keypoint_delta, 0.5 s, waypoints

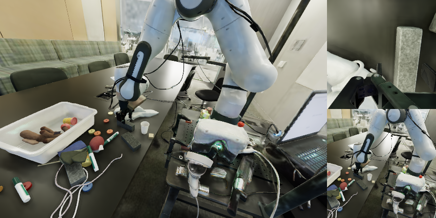R -170 500 622, 2 100 2, -44 3 -90, 60. Camera 563, 8 52 85, 99 -15 0

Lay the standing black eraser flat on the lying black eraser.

R498515496498503499494499491
